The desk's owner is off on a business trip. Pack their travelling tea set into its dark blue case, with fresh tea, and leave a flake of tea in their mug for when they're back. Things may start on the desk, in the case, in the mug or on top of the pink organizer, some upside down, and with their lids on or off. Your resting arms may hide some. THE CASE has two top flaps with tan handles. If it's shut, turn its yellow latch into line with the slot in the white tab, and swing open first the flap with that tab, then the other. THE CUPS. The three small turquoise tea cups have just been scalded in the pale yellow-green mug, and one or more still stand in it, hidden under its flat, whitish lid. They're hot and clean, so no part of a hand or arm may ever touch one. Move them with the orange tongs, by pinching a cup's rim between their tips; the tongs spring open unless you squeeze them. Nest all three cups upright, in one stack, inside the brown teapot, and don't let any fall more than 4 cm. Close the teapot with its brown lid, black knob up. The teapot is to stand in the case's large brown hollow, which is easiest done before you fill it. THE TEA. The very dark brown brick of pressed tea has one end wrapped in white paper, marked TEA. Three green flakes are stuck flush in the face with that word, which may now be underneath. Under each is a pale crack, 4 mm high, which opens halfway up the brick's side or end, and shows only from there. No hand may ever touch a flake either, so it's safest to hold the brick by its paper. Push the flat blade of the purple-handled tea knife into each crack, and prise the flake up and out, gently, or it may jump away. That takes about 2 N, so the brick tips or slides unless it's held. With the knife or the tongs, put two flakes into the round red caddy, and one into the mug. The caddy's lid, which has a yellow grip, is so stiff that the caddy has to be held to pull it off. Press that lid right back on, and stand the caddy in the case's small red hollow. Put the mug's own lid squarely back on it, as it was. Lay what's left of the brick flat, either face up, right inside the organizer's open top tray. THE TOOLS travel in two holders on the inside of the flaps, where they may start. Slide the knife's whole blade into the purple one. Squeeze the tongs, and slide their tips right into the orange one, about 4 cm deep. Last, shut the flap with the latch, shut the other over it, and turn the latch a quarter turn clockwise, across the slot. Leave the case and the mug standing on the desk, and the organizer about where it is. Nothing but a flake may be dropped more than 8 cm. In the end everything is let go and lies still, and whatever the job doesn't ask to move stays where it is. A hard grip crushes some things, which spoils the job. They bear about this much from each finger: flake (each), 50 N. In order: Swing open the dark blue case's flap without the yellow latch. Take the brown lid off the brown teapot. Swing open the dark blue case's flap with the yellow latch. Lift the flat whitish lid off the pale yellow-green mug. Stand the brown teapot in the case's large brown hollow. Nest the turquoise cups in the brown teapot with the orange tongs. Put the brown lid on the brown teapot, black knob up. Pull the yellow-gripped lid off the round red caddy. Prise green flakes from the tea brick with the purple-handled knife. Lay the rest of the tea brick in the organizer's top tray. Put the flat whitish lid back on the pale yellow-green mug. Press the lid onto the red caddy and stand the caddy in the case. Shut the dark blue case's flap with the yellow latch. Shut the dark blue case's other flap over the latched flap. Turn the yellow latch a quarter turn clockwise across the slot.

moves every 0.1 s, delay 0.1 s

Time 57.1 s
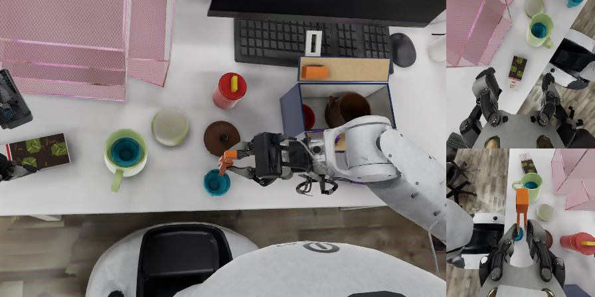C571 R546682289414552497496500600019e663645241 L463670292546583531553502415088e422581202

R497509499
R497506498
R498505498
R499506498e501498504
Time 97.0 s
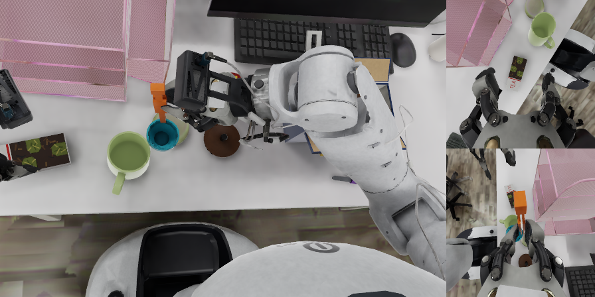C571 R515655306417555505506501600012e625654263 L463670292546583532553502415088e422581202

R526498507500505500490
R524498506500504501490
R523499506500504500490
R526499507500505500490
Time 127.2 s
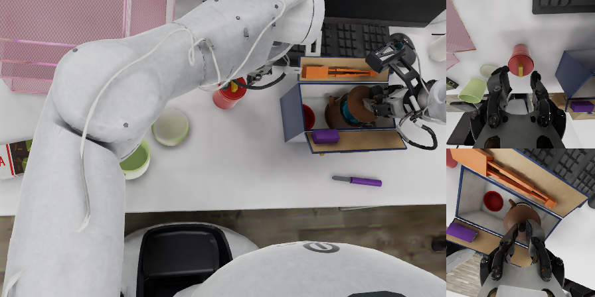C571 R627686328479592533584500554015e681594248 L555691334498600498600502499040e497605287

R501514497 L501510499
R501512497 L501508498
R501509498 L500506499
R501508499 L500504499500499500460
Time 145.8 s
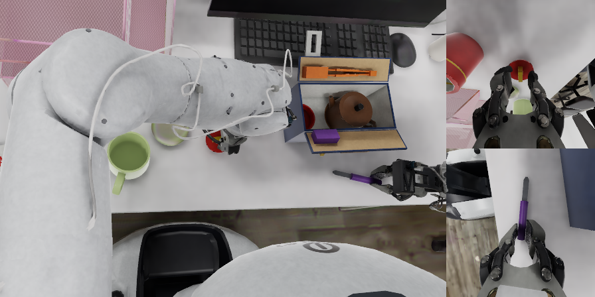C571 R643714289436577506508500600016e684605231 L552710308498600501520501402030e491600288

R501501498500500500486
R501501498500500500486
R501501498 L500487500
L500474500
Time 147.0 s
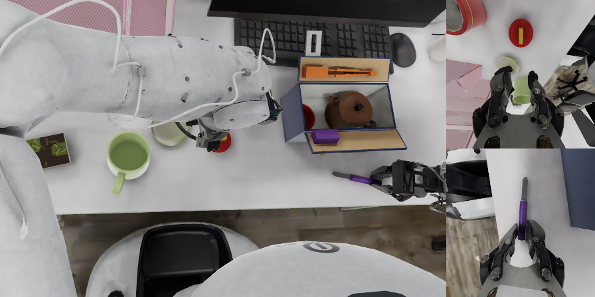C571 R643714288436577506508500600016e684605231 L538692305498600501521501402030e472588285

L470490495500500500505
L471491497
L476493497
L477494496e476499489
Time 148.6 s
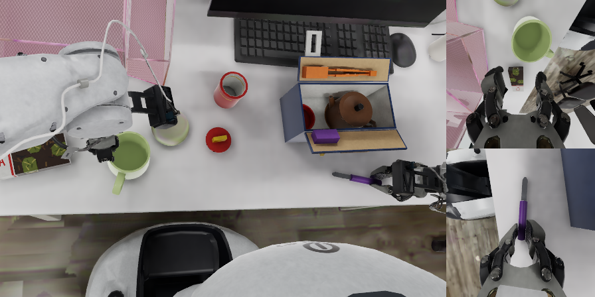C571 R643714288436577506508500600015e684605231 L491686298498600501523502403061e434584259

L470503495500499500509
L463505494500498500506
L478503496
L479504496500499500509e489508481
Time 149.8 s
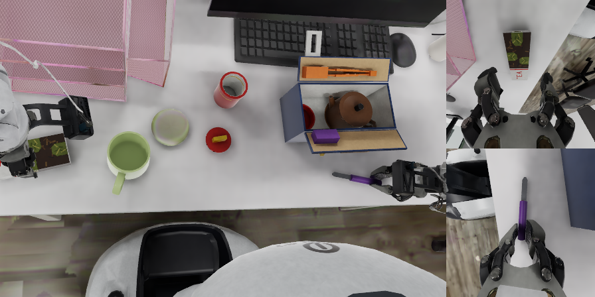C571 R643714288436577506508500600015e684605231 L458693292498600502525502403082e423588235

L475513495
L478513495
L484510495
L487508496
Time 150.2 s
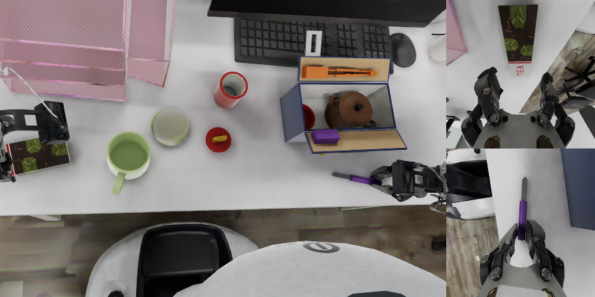C571 R643714288436577506508500600015e684605231 L449698291498600502525502403082e422589231

L489507497499499500500
L489507497
L491506497
L493505497e499504495
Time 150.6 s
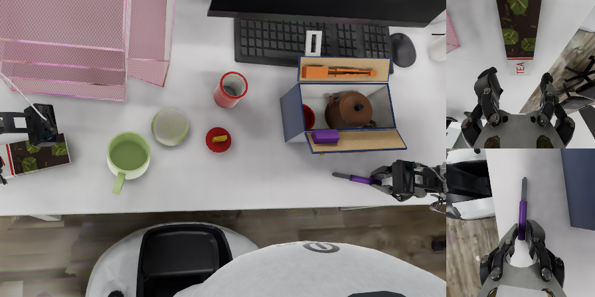C571 R643714288436577506508500600015e684605231 L445701290498600501525502403082e422590231

L493504497
L493504498
L494504498
L495503499
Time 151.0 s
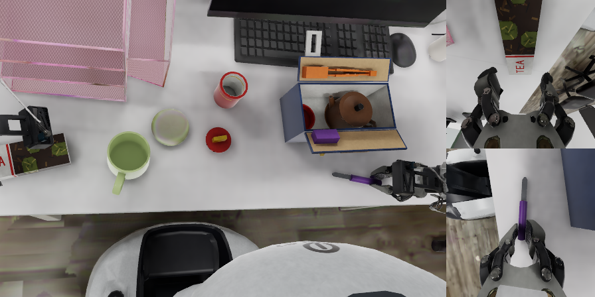C571 R643714288436577506508500600015e684605231 L443702289498600501526501403082e421591230

L496502499
L498501499
L499501498
L499501498
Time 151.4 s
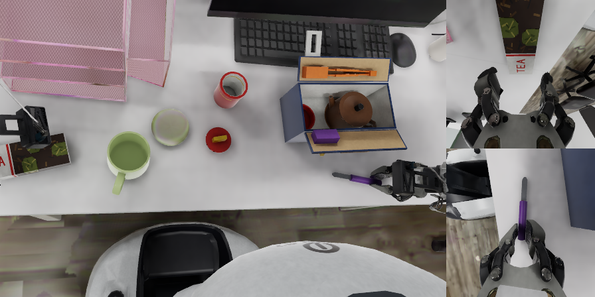C571 R643714288436577506508500600015e684605231 L442703289498600501526502403082e421591230

hold
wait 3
L500509500
L501517501
L501513500
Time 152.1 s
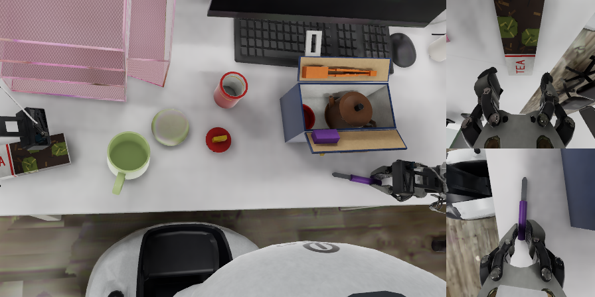C571 R643714288436577506508500600015e684605231 L442705289498600501526502403082e422592231

L501511500
L501512501
L500512501
L500509501
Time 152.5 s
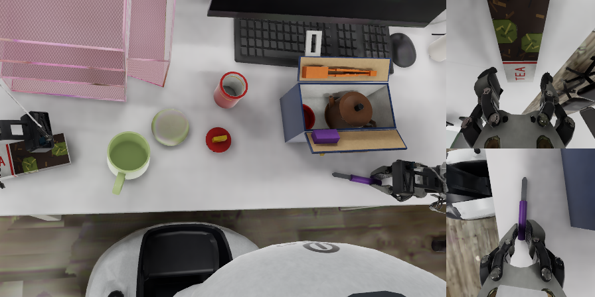C571 R643714288436577506508500600015e684605231 L442710289498600501526501403082e422593234

L500507501
L500507500
L500507500
L500506501
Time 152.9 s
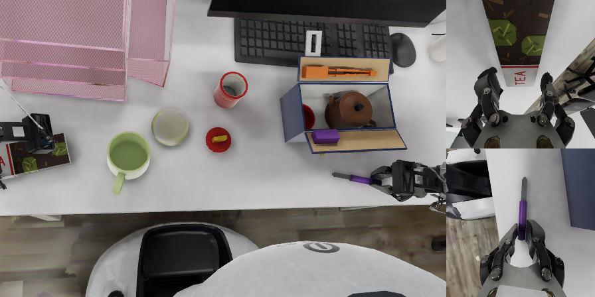C571 R643714288436577506508500600015e684605231 L442713289498600501526501403082e423594236

L500506501
L500505501
L501503500500500500460
L501501501501500500460
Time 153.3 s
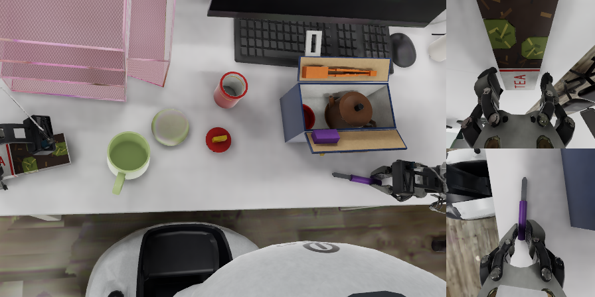C571 R643714288436577506508500600015e684605231 L442715289498600500526501403076e423594238

L500500501501500500460
L501500501500500500460
L501500501500500500460
L501500501500500500460
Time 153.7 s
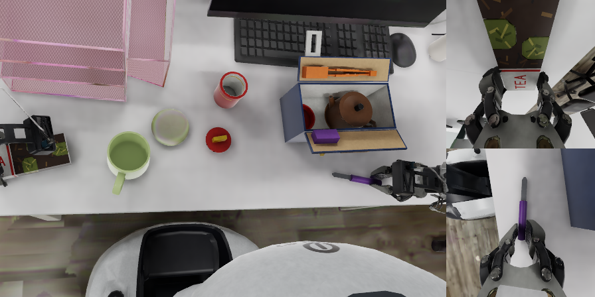C571 R643714288436577506508500600015e684605231 L442715289498600501526501403067e423594237

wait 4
R501488500 L501489500
R501476500 L502478499
R505459505501502500490 L513468491500495499490
R509449508501503500490 L523464484499491498490
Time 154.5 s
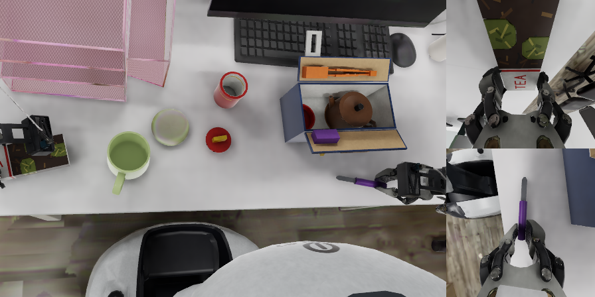C571 R645709286437578504509502600015e685601228 L443710287497600499528500404067e422593234

R512444509502503499490 L532463479499490497490
R511442509502503499490 L536464480500489497490
R508449508502503499490 L541466481499490497490
R506457508502502499490e496472491 L543468483499490498490
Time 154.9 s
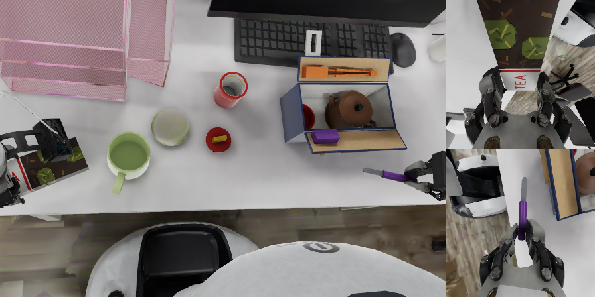C571 R649689287439579506513503599015e685590220 L455696278500600496543496410067e420591223

R502469506e496474499 L540475490499491498490
R501480502 L536481494499493498490
R500483502500501500490 L533483496500494499490
R500473504 L531486498500495499490
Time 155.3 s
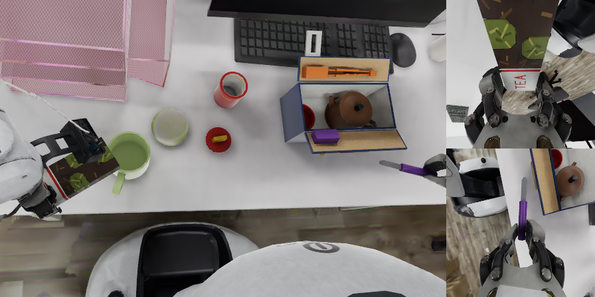C571 R651678289440580508515502599015e683581218 L471687273504600494555493417067e421590223

R500465503501502499490 L528489501499495499490
R500465503 L524491502499496499490
R498465503500501499490e485462505 L518494502500498499490e502504512
R495463504500502499490e481459507 L514496502500498499490e502504509
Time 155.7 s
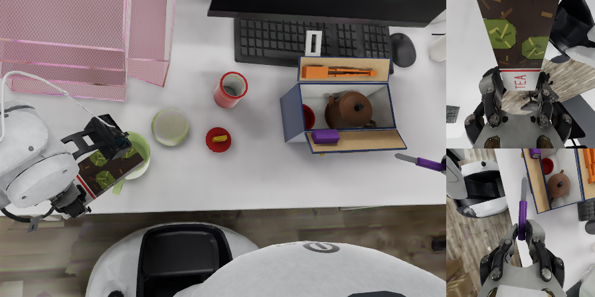C571 R652666289441581509517501598015e680569217 L481683273505600493562491422067e421590230

R495463504 L514497501
R496476503 L509497501500499500490
R491476504500501500490e481472507 L515497504500497500490
R486469504500502500490e474464508 L524497507499495499490
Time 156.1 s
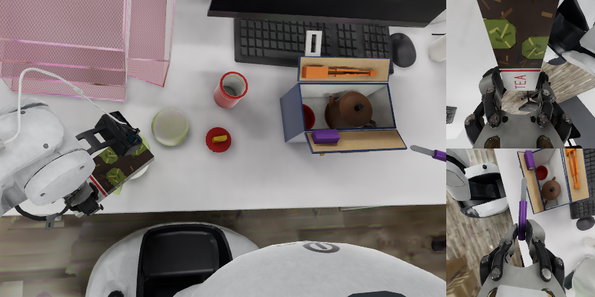C571 R650654290443581510520501598015e673557218 L486683273506600493564490424067e422590234

R486464505500502498490 L529496509499495498490
R490478504 L517497507500497499490
R486482504 L519499510500496499490
R479479504500501500490e468471511 L528501515498493499490
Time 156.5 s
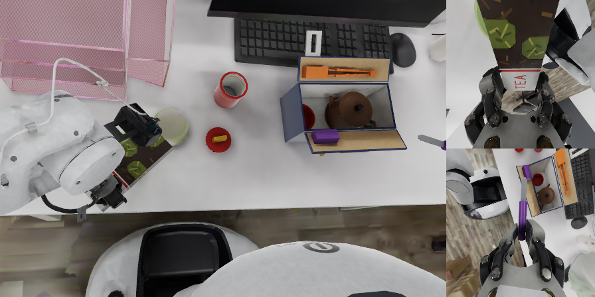C571 R646643291444582511522502597015e664545220 L495682276508599492570488429067e426591244

R476474505e458465513 L533500519499494499490
R482483502500500498490 L531502521499493499490
R485490502 L530504523499493499490
R485491503500501500490 L529504524499493499490
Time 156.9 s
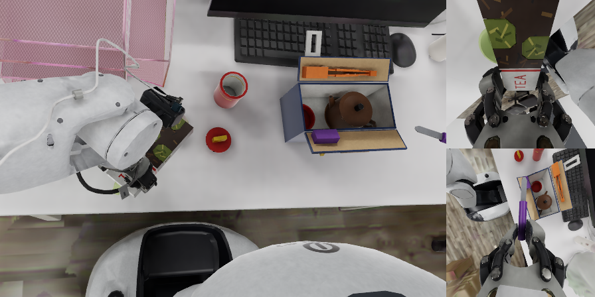C571 R639636292446583512524502597015e651535224 L507683283511599490577486438067e433593257

R480491504e468483513 L527505526499493498490e519515522
R475492504500501500490e461481515 L525506528499492498490e519517520
R474494502 L524507527498492498490
R469497503500501499490 L520506523499494499490
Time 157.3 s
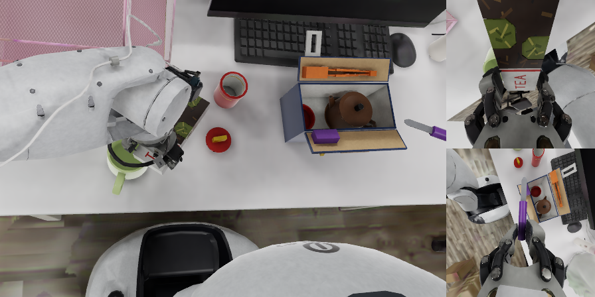C571 R631633294446583513526502597015e640530228 L517685294514598489583483447067e441597266

R464500504e460489511 L516504520499495499490
R461502502500501499490e458491512 L514504518499495499490
R476502501 L509502512500497499490
R477506500499500499490 L504500505
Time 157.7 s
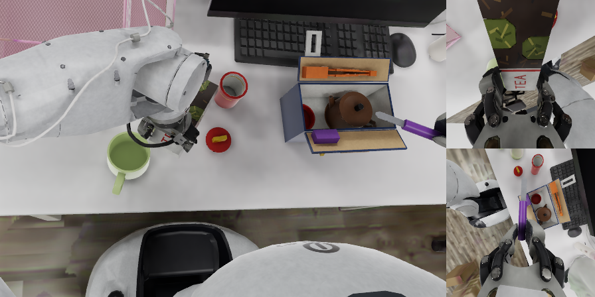C571 R618633295448584514529502596015e626526231 L523687301515598489586481453067e447600271

R469510503500501499490 L501499501
R463513501500501499490 L501499501
R477508500 L501498501
R478510500 L501498501
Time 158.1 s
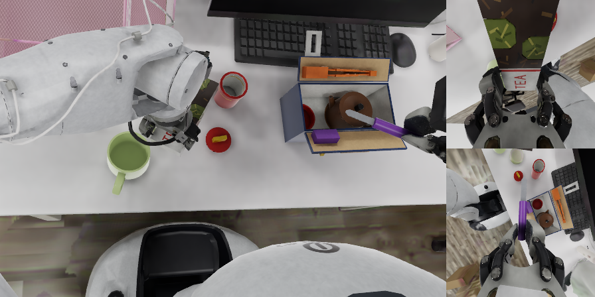C571 R608637296450585515531501595015e616526235 L524688302516598489586481454067e447601272

R471514503500501500490
R466519500499501499490
R479512499
R480514498499500499490e498502506
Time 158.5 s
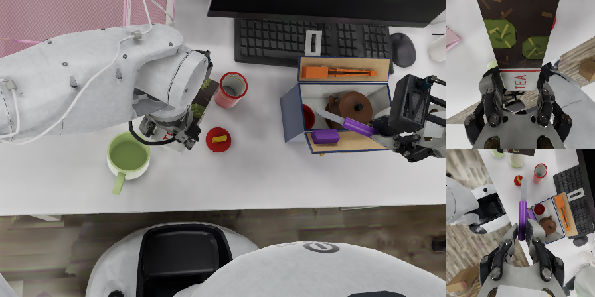C571 R598643296451586516533501595015e607527239 L524687302516598489586481453067e447601272

R474519501500502500490e499503510
R467522499499501501490
R479514498
R481516498500500499490e502503511
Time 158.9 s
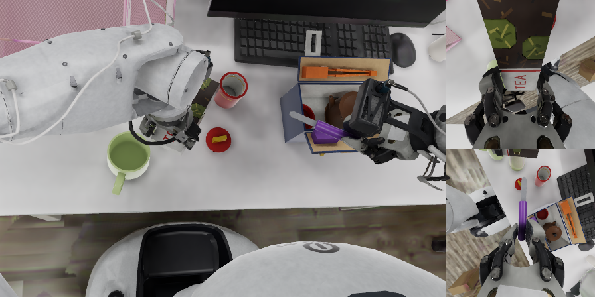C571 R589651297452586516535502594015e604528244 L524687302516598489586481453067e447601272

R476521501e505505516
R469525498499501501490
R480516498
R482517498499500500490e505507517
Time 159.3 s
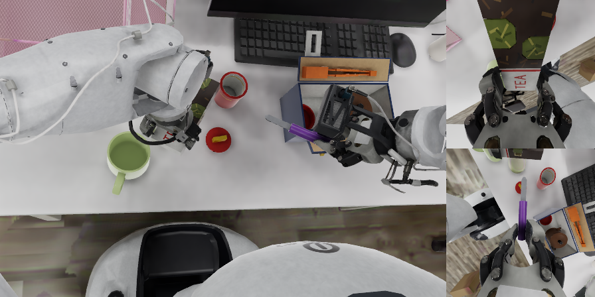C571 R581659297454587517537501593015e603531251 L524687302516598489586481453067e447601272

R478522501500501500490e507510523
R480516498
R485513498499500500490
R486513502
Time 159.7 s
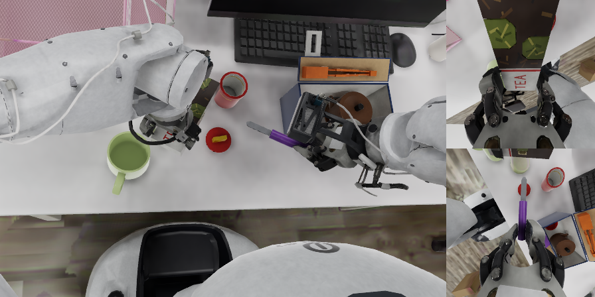C571 R575667296455588517538501592015e604535258 L524687302516598489586481453067e447601272

R482518500500501500490e505513521
R481520501e508514523
R480517499
R485513500500501501490
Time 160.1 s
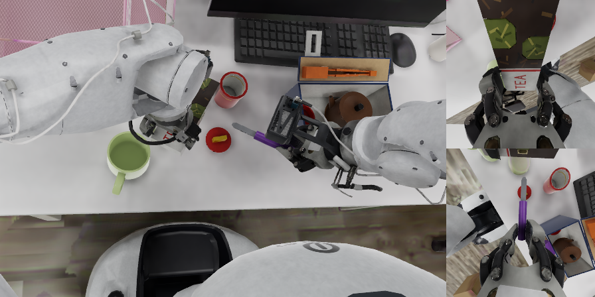C571 R570674297457588518540501592015e604539265 L524687302516598489586481453067e447601272

R486508503
R487504504e506506508
R488501505e510504507
R489500504
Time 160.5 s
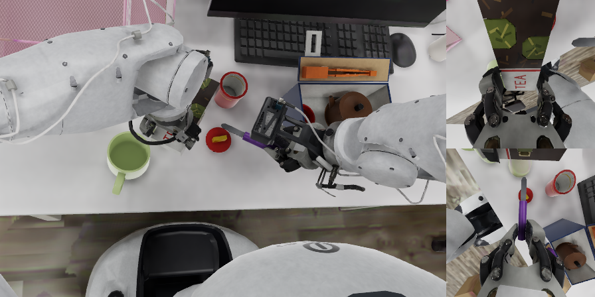C571 R566678297458589518541501591015e603543269 L524687302516598489586481453067e447601272

R490500504
R492500504
R491500504
R491500504
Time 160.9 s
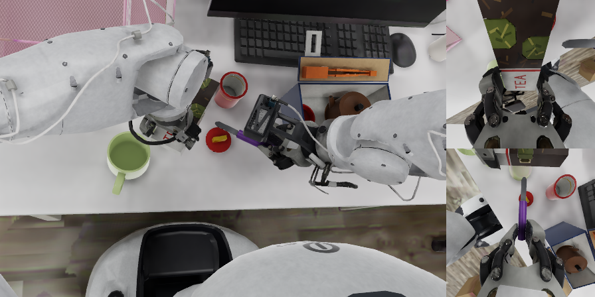C571 R563679299457589518541501591015e604544271 L524687302516598489586481453067e447601272

R493499503e506502503
R496499502e507501503
R496498501
R496498501
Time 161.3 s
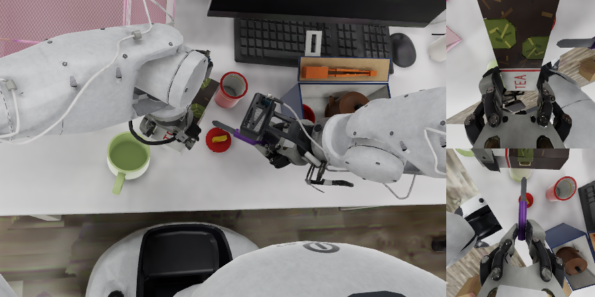C571 R562679299457589518541501591015e605545272 L524687302516598489586481453067e447601272

R496497502
R497497502
R498498502
R498498501
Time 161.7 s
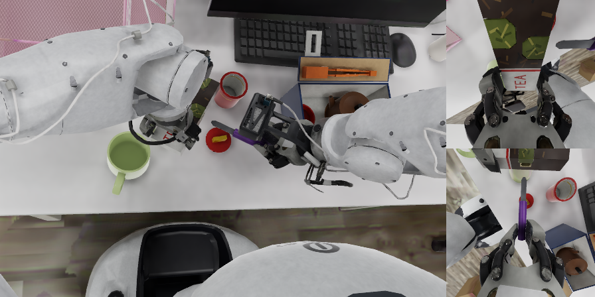C571 R562679299457588518541501591015e605545272 L524687302516598489586481453067e447601272

hold
hold
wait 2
R496501502
R492502504500501501490
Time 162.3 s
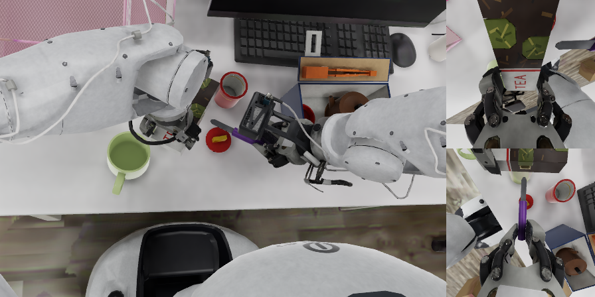C571 R561679300456588519541501591015e605545272 L524687302516598489586481453067e447601272

R491503504
R492503503
R494502502
R497501501e504502503
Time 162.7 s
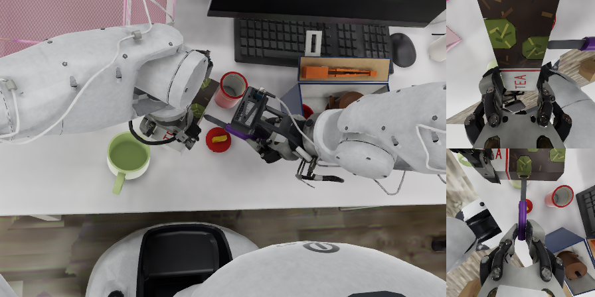C571 R558679301456588519542501591015e604546273 L524687302516598489586481453067e447601272

R498500500e506502503
R498499500
R496501501
R496502502
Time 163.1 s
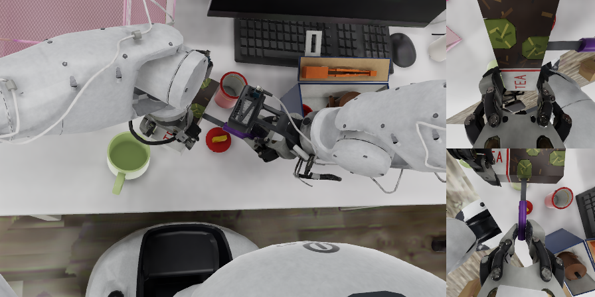C571 R557679302456588519542501591015e605546273 L524687302516598489586481453067e447601272

R493503503
R490503504
R491503504502499503490
R493503503503499505490
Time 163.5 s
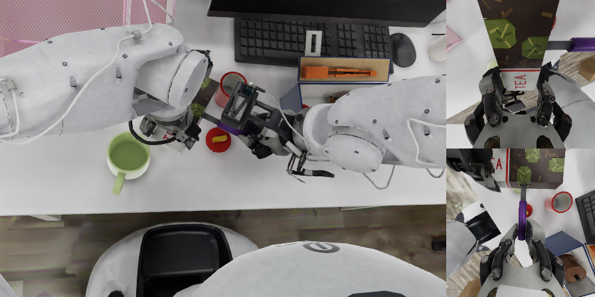C571 R553679303455587520542501591015e604548275 L524687302516598489586481453067e447601272

R498506501503500507490
R500508498504500508490e514515514
R503510496503501508490e515517515
R502510496503501508490
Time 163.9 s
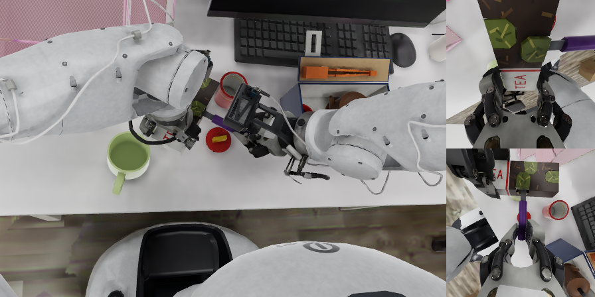C571 R551681305445580525541499591015e607552278 L524687302516598489586481453067e447601272

R503509497503500507490
R502508496502500507490
R501501498501500504490
R500495498
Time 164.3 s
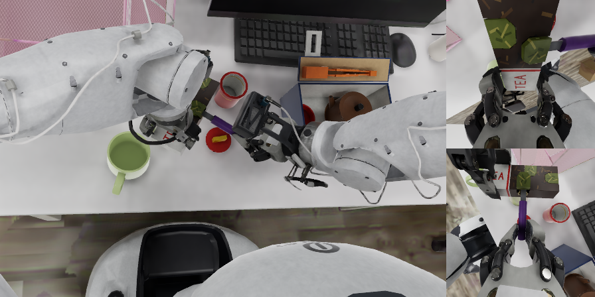C571 R551683305437572529541499591015e610557283 L524687302516598489586481453067e447601272

R499494500
R500497500
hold
hold
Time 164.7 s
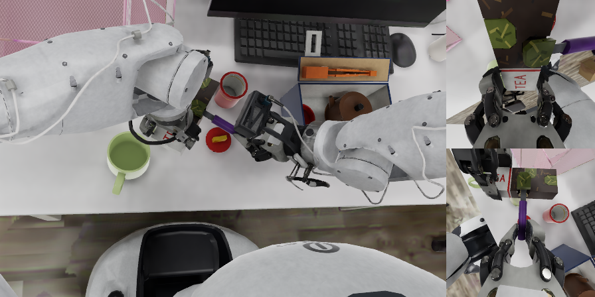C571 R551681305437572529541499591015e611556282 L524687302516598489586481453067e447601272

hold
R507500495
R515499492
R523498496500502500490
R527498501500504499490
R529501512499507498490
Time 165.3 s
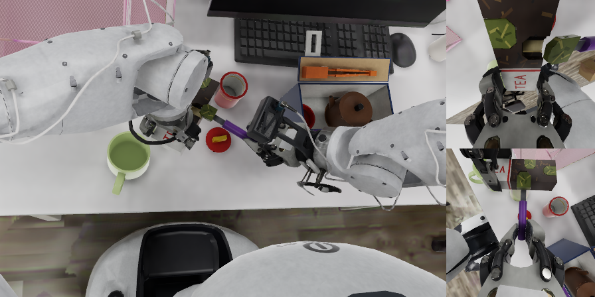C571 R558681303437572529542500591015e614555281 L524687302516598489586481453067e447601272

R529504520499509498490e521502500
R519503516500506499490e517503501
R515506512500505500490
R517509512499506499490
